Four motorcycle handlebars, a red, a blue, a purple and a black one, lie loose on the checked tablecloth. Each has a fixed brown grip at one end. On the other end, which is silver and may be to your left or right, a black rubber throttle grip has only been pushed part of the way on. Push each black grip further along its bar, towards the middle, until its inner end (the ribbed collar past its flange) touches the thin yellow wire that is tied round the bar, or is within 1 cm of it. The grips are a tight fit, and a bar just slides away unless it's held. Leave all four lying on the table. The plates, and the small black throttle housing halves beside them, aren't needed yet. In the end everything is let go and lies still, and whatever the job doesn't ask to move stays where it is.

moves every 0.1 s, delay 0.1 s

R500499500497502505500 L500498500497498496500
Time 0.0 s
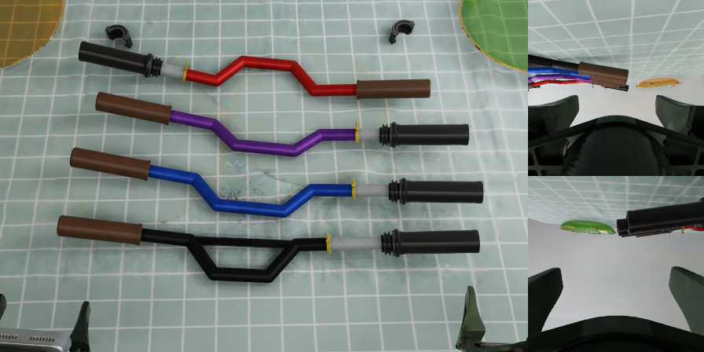C565 R579684297510530595401507508100 L436688297507539592400497509100

R500498500494503510500 L500496500493496492500
R500496501491506515491 L501493502489493487491
R501494502490507519491 L501490503487491484491
R501494503489509521490 L502490505486490483490
R501494504488510521494 L502490506485489483494
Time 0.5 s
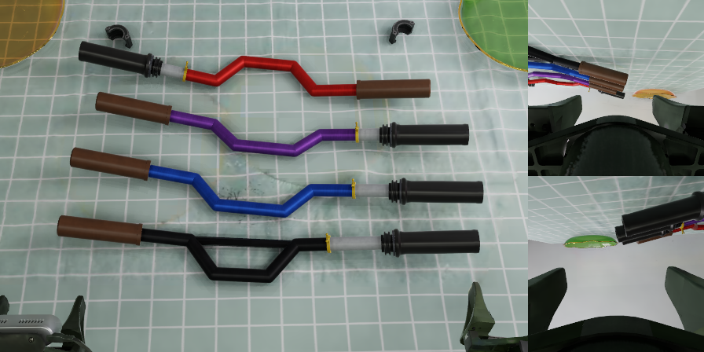C565 R579683297509540591401492514091 L436686298506548587400509502090

R502495505488511520491 L502492508485488483492
R501495505488511520494 L503492509485487483494
R501496506488512520492 L503494510485486483491
R500497507488512519494 L503495511485486484494
R500497508487513519491 L502496512485485486492
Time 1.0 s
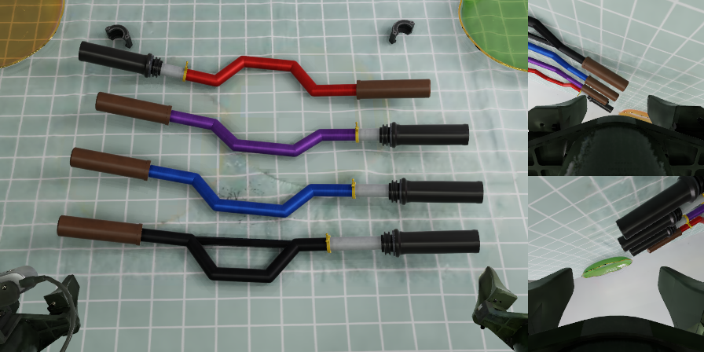C565 R578680299508558581410468531078 L437682301507564576407531482077

R499498509487514519494 L501497513486485487494
R498499510487514517492 L502498514486485487491
R497500511487514516494 L502499514486485487494
R495501511487513516492 L503501515486485487492
R493501512487513516494 L504502515486483486495
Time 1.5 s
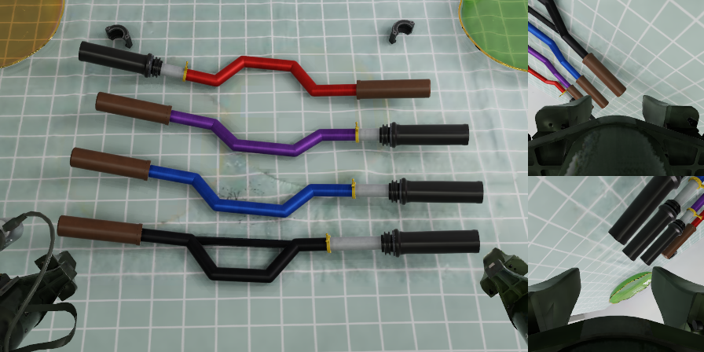C565 R577679303504573568430454554064 L438681307506577564419541458064

R490502512486513516500 L505503515487483486500
R487503512486513516500 L505504516487482486500
R486505512486514516500 L505505516487482487500
R485506512485514516500 L505506516486482487500
R483508513485515515500 L505507517486482488500
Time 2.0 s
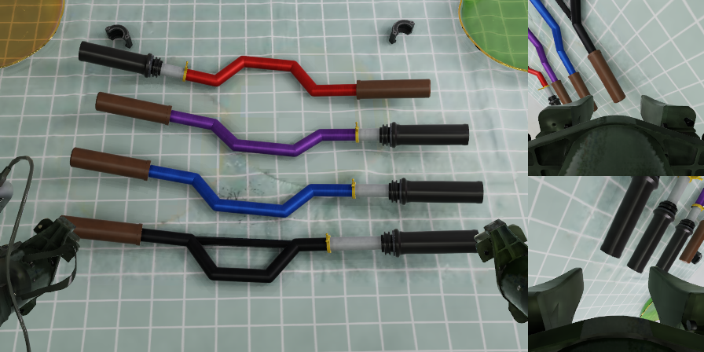C565 R573679309499585553453453574060 L439682313507586550439544434061

R482508513484515514500 L505509517486482488500
R481510512484515513500 L505511517486481489500
R481510511484516512500 L504511516486481489500
R481512510484515510500 L504511515487482490500
R483510509485514509500 L504511514488484491500
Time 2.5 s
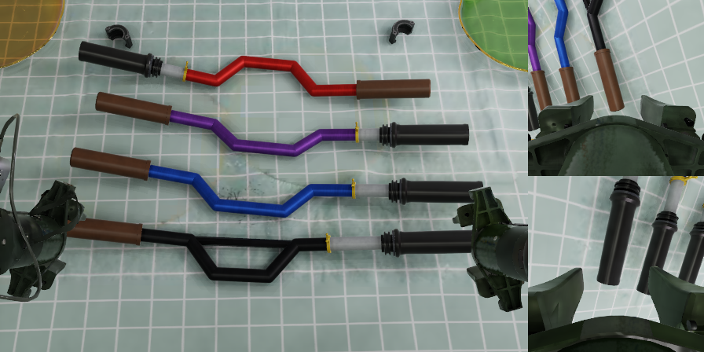C565 R566683316492594534478465591060 L440687321510593535464536414061

R486509507487511507500 L504510511490486493500
R489508504490509505500 L503509509491489494500
R490507503492507504500 L503507507493491495500
R491506502492506503500 L502506506494492496500
R492506502493506503500 L502506505494493497500
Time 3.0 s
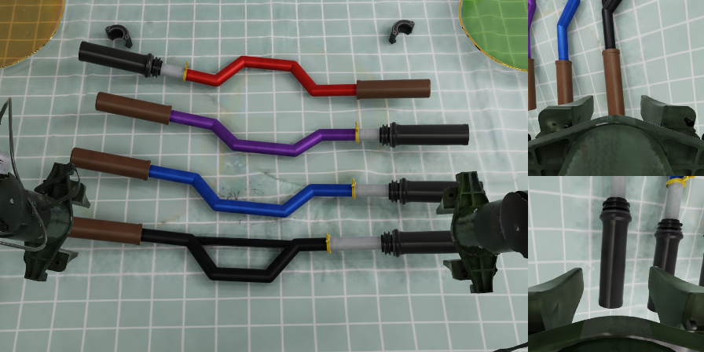C565 R561686320488597523495476597060 L441690325512596525481527406061

R492505501493506502500 L502506505494493497500
R492505501493505502500 L502506505494493497500
R494503500494503502500 L502505503496495497500
R497502499496502501500 L501503501497496498500
R498501499 L501502500498498498500
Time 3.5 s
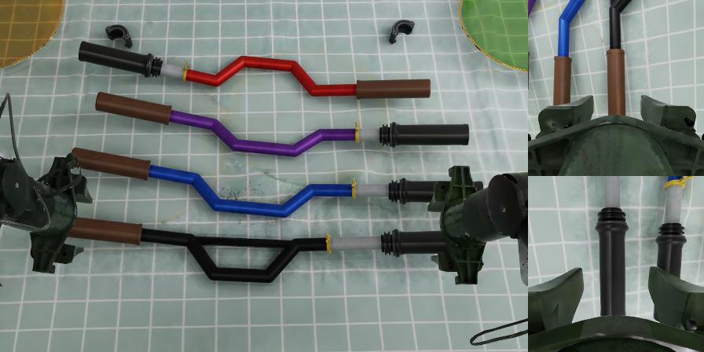C565 R559688321487598517503483599060 L441692327513597521488523403061

hold
hold
hold
hold
hold
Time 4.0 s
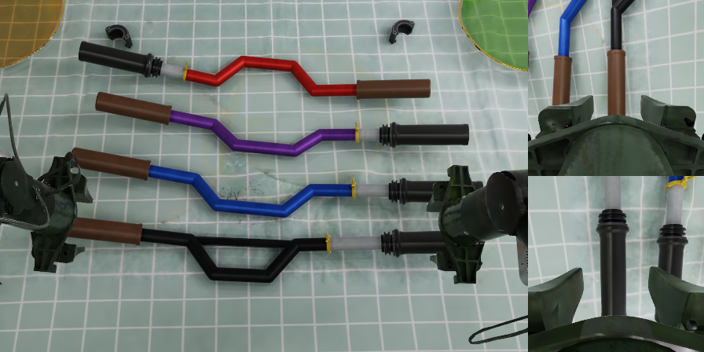C565 R559688321487598516503484599060 L441693327514597521490522403061

hold
hold
hold
R498515501 L502514504
R496530503499499500500 L503528507499499500500
R496533503 L503531507
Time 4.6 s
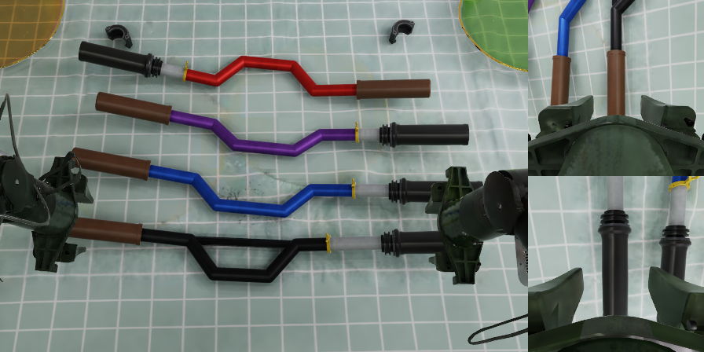C565 R558690321487598514503486599060 L441695328515597519491521403061

R496535505 L504533507
R496535507 L506533508
R497525505501499500494 L505524506502501501493
R499514503501499500494 L503513503502501501493
R500504501502499500483 L502504501502501501482
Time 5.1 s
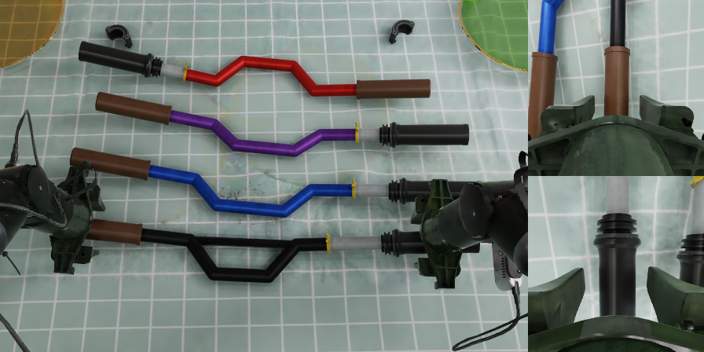C565 R557702323487598513503488599056 L442707330514597518493519402056

R500501500501499500485 L501501500501501500485
R500500499501499500470 L501500500501501500471
R501500498501499500477 L501499499501501500477
R491500497501498501485 L504499499501501500488
R482501496500497502486 L507499499501502500488
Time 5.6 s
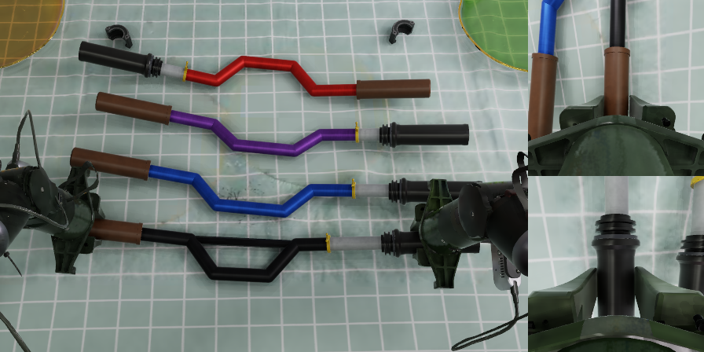C565 R557703323487598513503487599033 L442707330514597519493520402031

R469503495500497502486 L509499498500502499488
R459505495500496502490 L510499498
R455506496500496502490 L511499498
R455506497501496501490 L512499498
R457506498501495501490 L512499498
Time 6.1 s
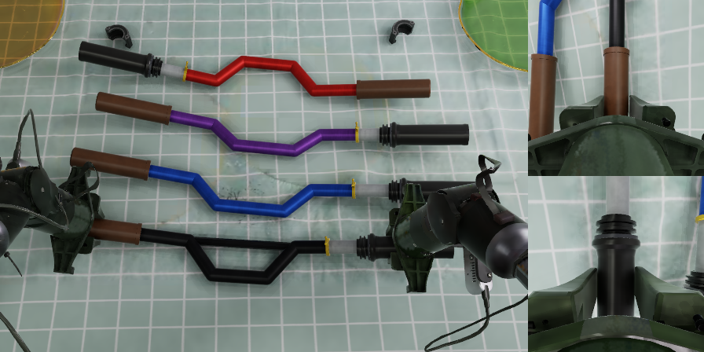C565 R547705322486598512504489599033 L442707330513597519490520403031

R458506499502495500490 L511499498
R469503499502495501490 L511499498
R480501499502495501490 L512499498
R486500499502494501490 L511499498
R486500499502494501490 L511499498
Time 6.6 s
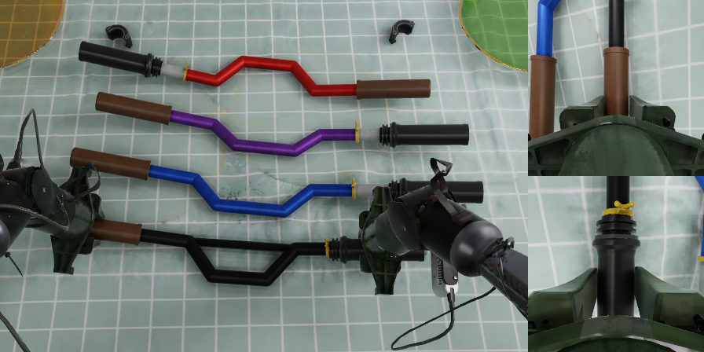C565 R538707322487598512504489599033 L442707330513597519489520403031

R492500503502496501490 L507499499
R498500506503497500490 L502500499500498499490
R503500509503498499528 L499500500500497499530
R508500511503499499528 L496500500500497499530
R509485507503498500520 L494484497500498499521
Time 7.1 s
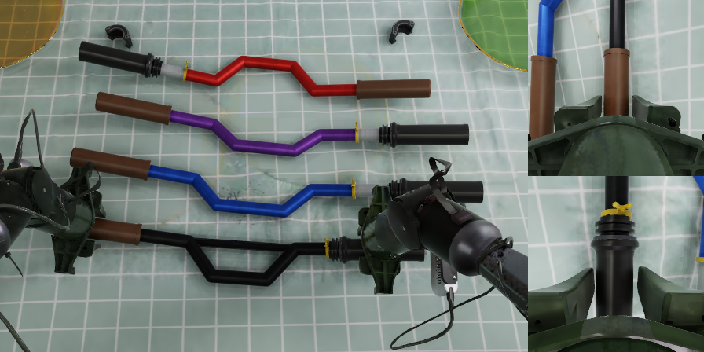C565 R538707322487598512504488599040 L442707330513597519490520403039

R510470502502498500500 L491470494
R514456501 L489453496
R519449501 L488444500501502501500
R526457509502501500500 L489453515501503502500
R531466515 L491466526500503502500
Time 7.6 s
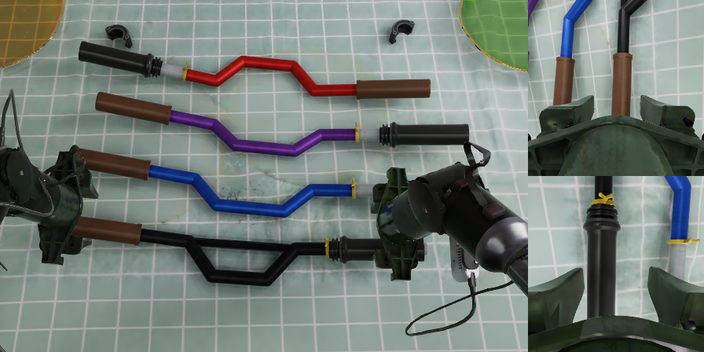C565 R542694324486598514503486599059 L442693331517597519492521402059

R528477515502501500500 L492479527500503503500
R528486519502501500500 L493495531499502503500
R527492520 L494504531499502503500
R526496521502501500500 L495507531499502502500
R519499515 L495506522500502502500
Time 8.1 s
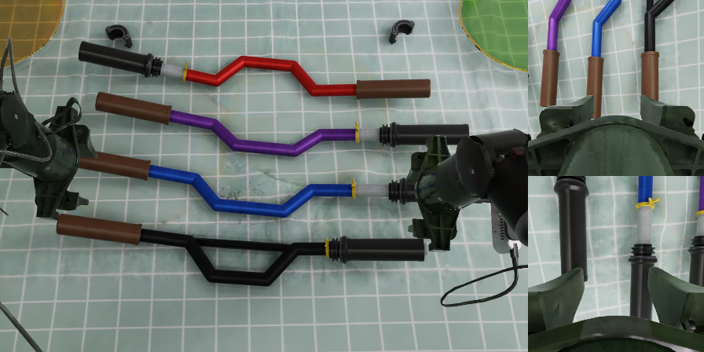C565 R553686332487598517505484599059 L442687343517597519490521403059

R515502512 L495506517500502502500
R513504511 L495507515500502503500
R512505511 L495507514500502503500
R511504510 L495507511500502502500
R510503509502500500500 L495505510501502502500
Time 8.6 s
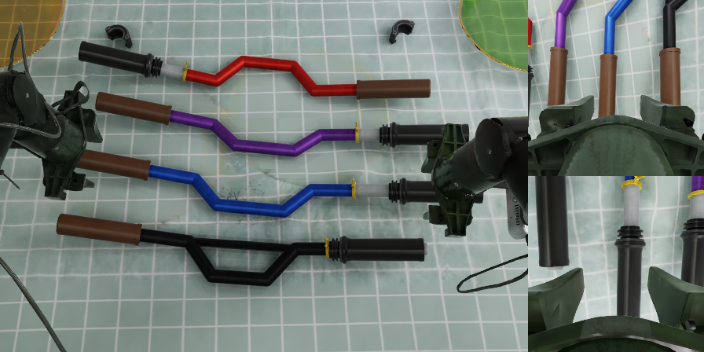C565 R559688336487598516506485599059 L442691350517597518489520403059

R509502508 L495504510501502502500
R508502509 L495504510501502502500
R508502509 L495503511502502502500
R507501509 L495503510502502502500
R506500507 L495501508502501502500
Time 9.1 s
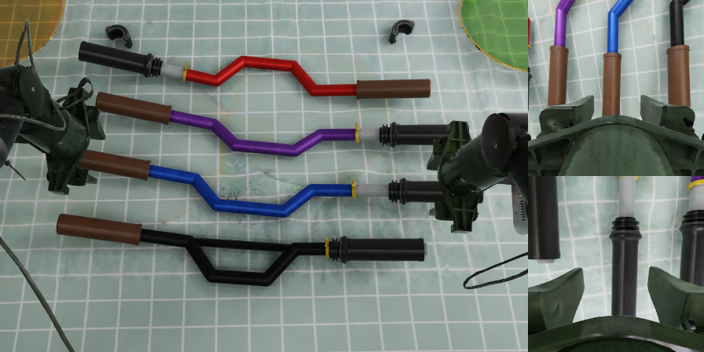C565 R561689338487598516506485599059 L443693353517597516488519402059

R504499506 L495500506502501502500
R503499505 L495499505502501502500
R503499504 L495499504502501502500
R503499504 L495498504502501502500
R503499504 L495498504502501502500
R502499503 L495499503
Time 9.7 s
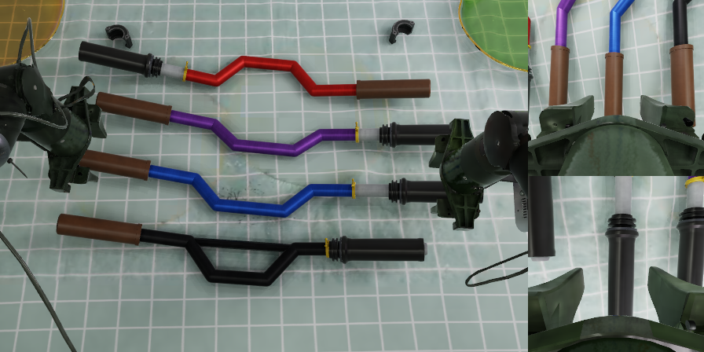C565 R562690339487598516506484599059 L443694354517597517488519403059

R501499502 L496499502
L497500501
hold
hold
hold
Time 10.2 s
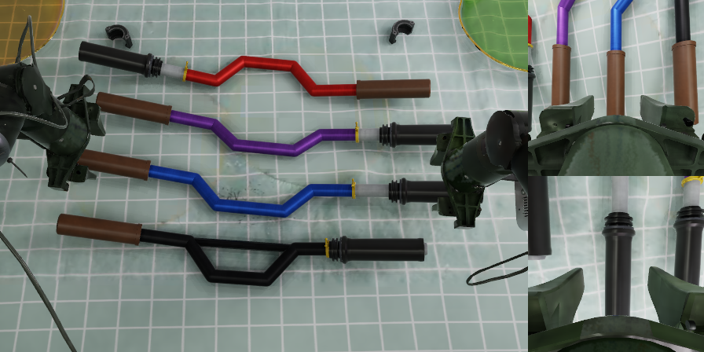C565 R562689340487598517506483598059 L442693354516597518486520403059

hold
R499514504500501500500 L501514503
R498529507 L503528507
R498531506 L504530506
R496534504 L505533504
R495533504 L506534503
R495525502499500500494 L506525502500500500494
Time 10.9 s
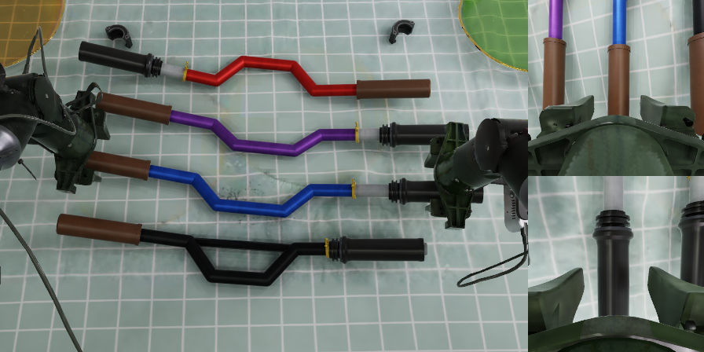C565 R563698343487597519508482598059 L442703358515597519486521403059

R496515499499499500494 L505515499500500500494
R497506497499499500483 L504505498500500499483
R497503496499499500486 L503501497499499499485
R497502495499499500470 L502500496499499499470
R497502495499499500477 L502499496499499499477
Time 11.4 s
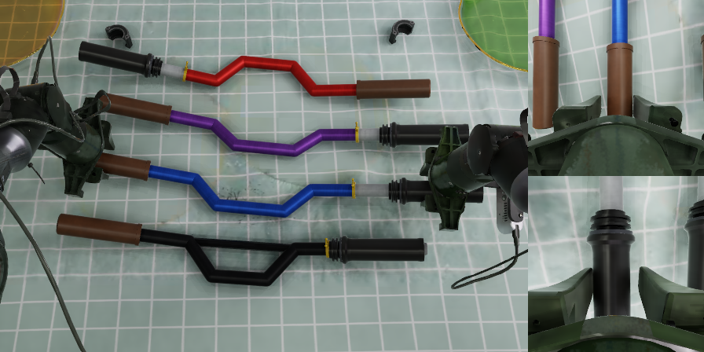C565 R562703344487597519508482598038 L443707358514597519486521403036

R487501496499498500485 L507499496499500498488
R476502495499497501485 L513499495499501498488
R463504495499496501486 L515499495499502498488
R451505495499495502490 L518500494498502497490
R446507495498496502490 L520499494498502497490
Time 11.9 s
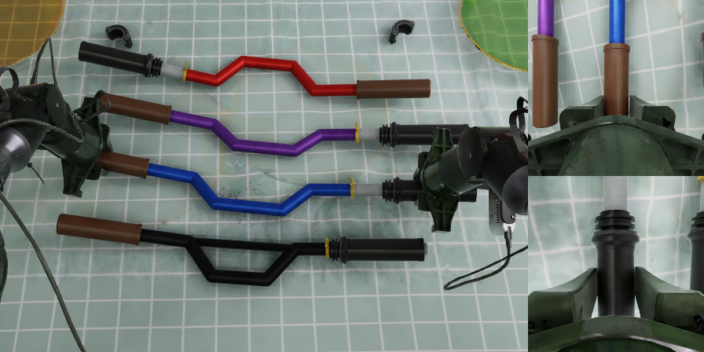C565 R559703344487597518508482598033 L442707358513597520485522404031

R447507496499496502490 L521499494498501496490
R460504497499496502490 L522499493498501496490
R472502497500496501490 L522499493498501496490
R480500497500495501490 L523499493498500495490
R480500497500495501490 L524499493498500495490
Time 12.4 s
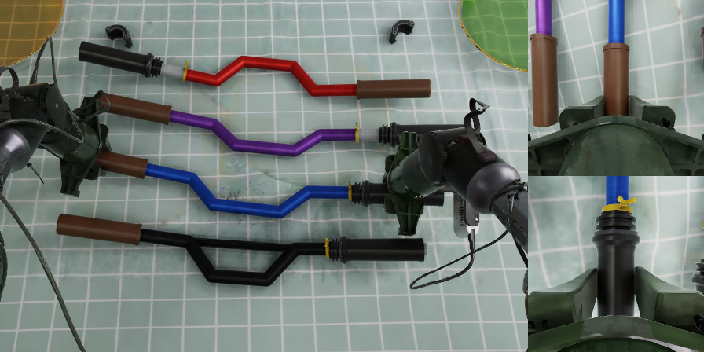C565 R549705343487598517508484598033 L441707359512597520483522404031

R489500500500497500490 L516499494498499496490
R499500503501499499490 L509499495498498497490
R506500505501500499528 L503500496498497497530
R512500507501501498528 L498500496498496498530
R512486502501500499519 L496485493498497498520
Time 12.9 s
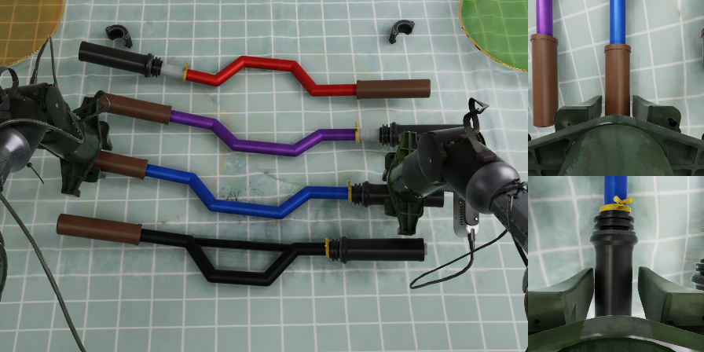C565 R549705344487598517508484598041 L442707359513597520483522404039

R511471498501499500500 L496470490498499498500
R510455496 L495454492
R511445495 L496444495500499498500
R514452507 L502452508501499498500
R517461518 L507464520501500499500
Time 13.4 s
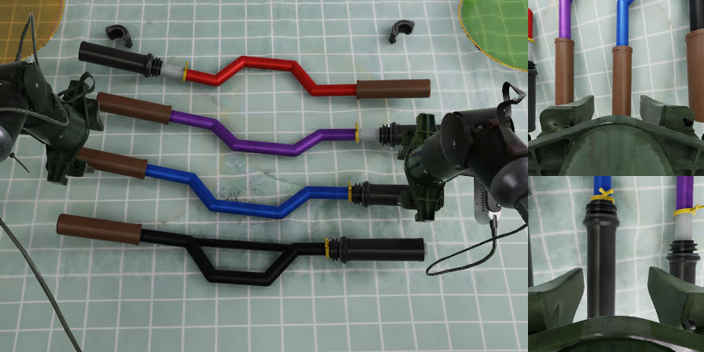C565 R553692345487597519508482598059 L440694359515597520484522404059

R514475518 L508478520
R514491522 L510495523499500499500
R512502524497500499500 L512506522
R512506526 L512510523499500499500
R509504518 L510508515
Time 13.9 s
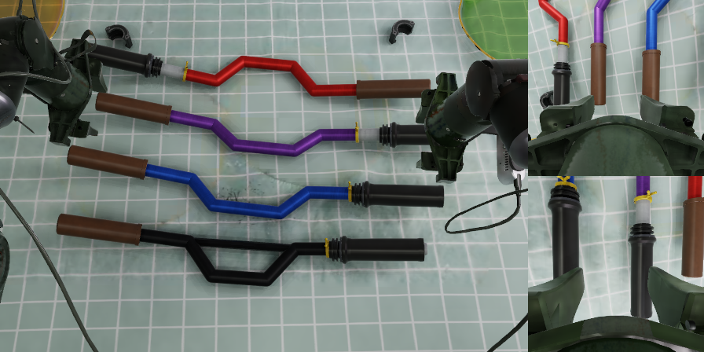C565 R558685356487597520507481598059 L443687370516596524484526405059

R507505513 L508508511
R505507511 L507508510
R505508510 L506509509
R504507508 L506508506
R504505507 L505507504
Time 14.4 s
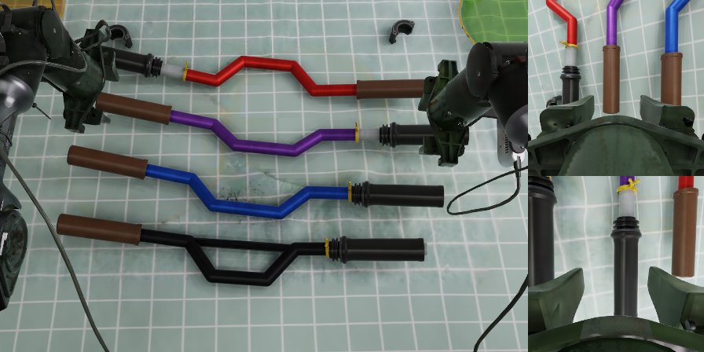C565 R560688361487597519507482598059 L446690376516596524484527405059

R504504507 L505506503
R504504507 L504506503
R504504506 L504506503
R503503505 L504505502
R502501503 L503503499
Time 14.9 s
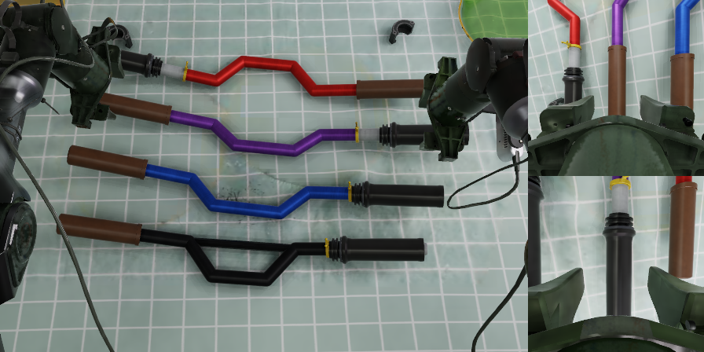C565 R561690364487598518507483598059 L447693380516596524484527405059

L502502497
L502501496
L502500496
L502500496
L502501497
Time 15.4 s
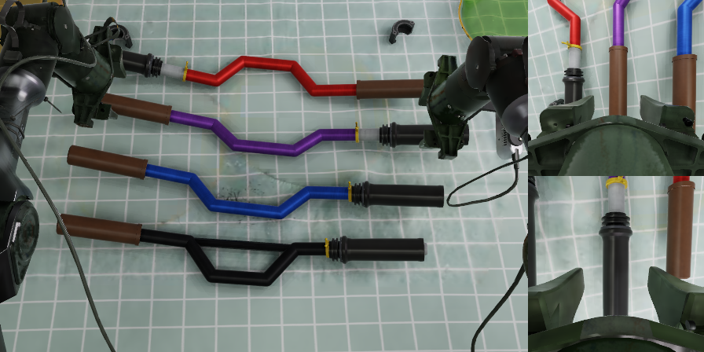C565 R561690366487597518507482598059 L447693380516596523484526405059

L501501498
hold
hold
hold
hold
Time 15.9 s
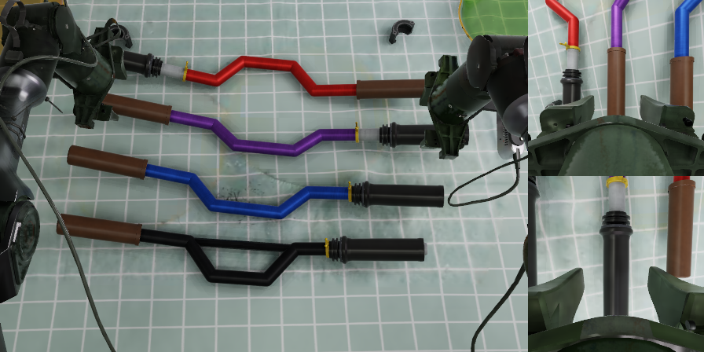C565 R562690365488598518507483598059 L448693379516596523485525404059

R499515503 L503514504
R498529506 L505528508
R497531506 L506530508
R496534507 L506533509
R495534508 L505533510
R495524506501500500495 L504522509502500500495
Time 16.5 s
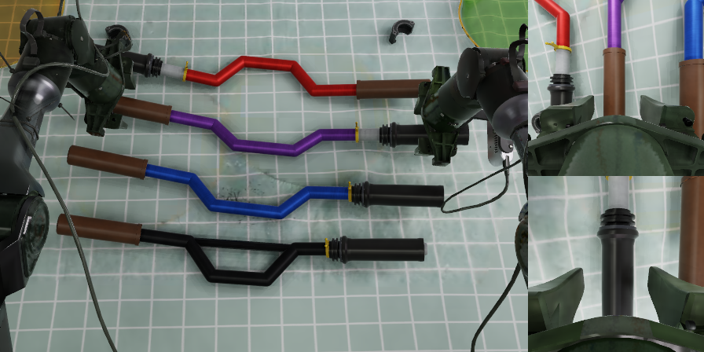C565 R562700367488598517508484598059 L449703381516596521484523404059

R496514503501500500495 L502513506502500500495
R496504500501500500482 L501503503502500500483
R496500500501500500485 L500499503502500500485
R496500499500500500470 L500498502502500499470
R496499499500500500477 L500497501502500499477
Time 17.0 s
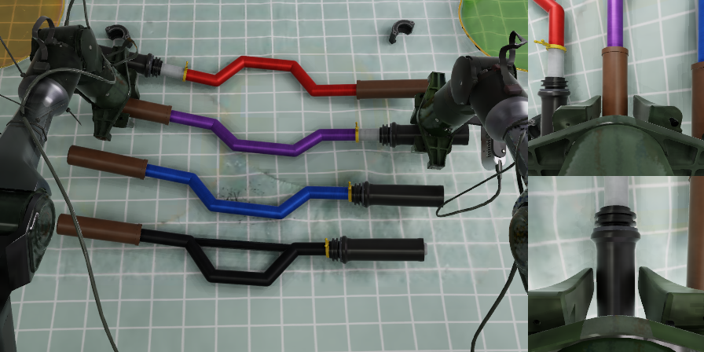C565 R562705368488598517508484598037 L450708382516596521484524404036

R482500498500498501486 L508497500501502499488
R467500497500497502486 L516498498501503498488
R453502497500496502486 L518497498501503498488
R441504496500495503490 L521497497501504498490
R440504496500495503490 L523498497501504498490
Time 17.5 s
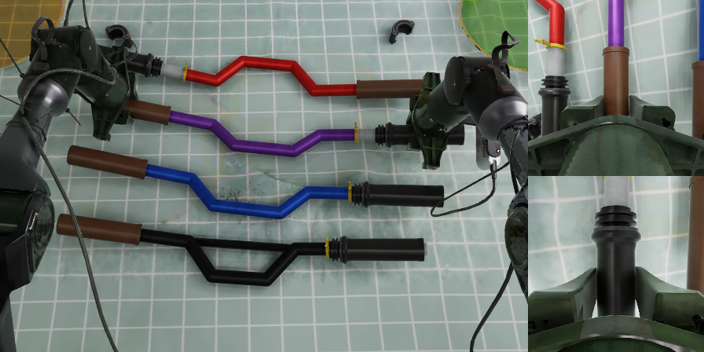C565 R559705368488598517508484598032 L450708382515596522484524404031

R450502496500494503490 L525498497501504497490
R460500495501494503490 L528498497501504496490
R466499495501494503490 L529498496500504496490
R466499495501494503490 L530497496500504496490
R465499495501494503490 L530497496501504496490
R465499495501494503490 L531497496501504496490
R480499498501496502490 L519498498501503497490
R495499502502499500490 L507498501501501498490
R493499502 L508498501
R503499503502500500528 L500498502501499498530
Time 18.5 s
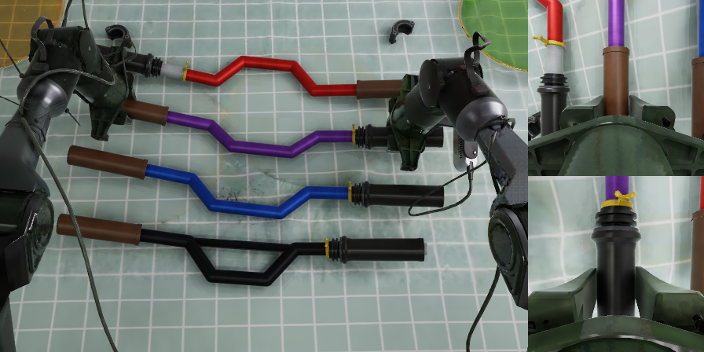C565 R553706368488598516509485598032 L449708382514597522484524404031

R515499505502502499528 L491498503501498499530
R515486502502501499520 L490484499501499499521
R512473498501499500500 L490470495501501498500
R507458496502498501500 L490454492503501499500
R505449495503498500500 L491442492505501500500
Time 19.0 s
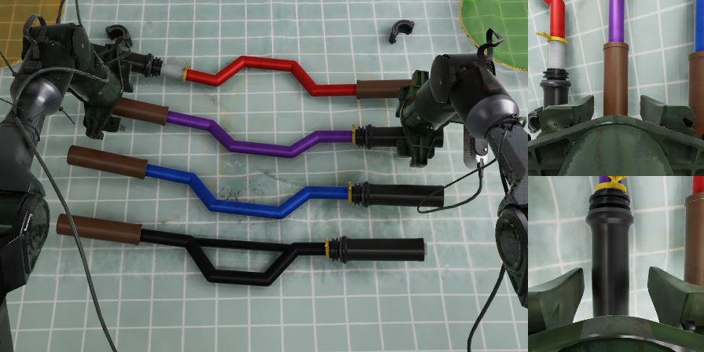C565 R556703369488598517509484598059 L447704382514596522484524404059

R504449505505499500500 L494441504509501501500
R504453514505499500500 L494445515512501502500
R503472525505499499500 L497469526512501503500
R503489528504499499500 L498489529510501503500
R502504527 L500504529508500503500
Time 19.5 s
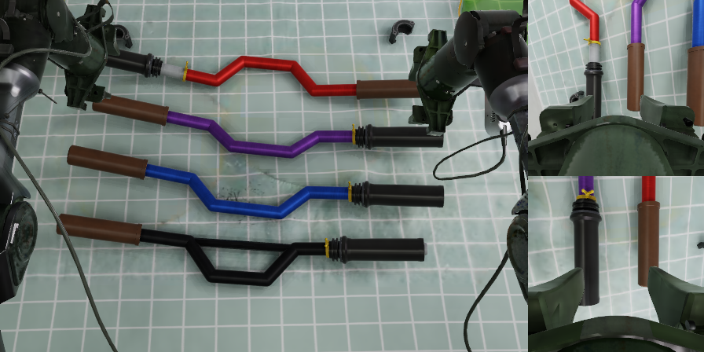C565 R557685374487596523508478597059 L446685386514593534482536408059

R502507518501499499500 L501509522505500502500
R502507514 L502509519504500501500
R501507511 L502507517504500500500
R501507511 L501505516504500500500
R501507509501500499500 L501505514503500500500
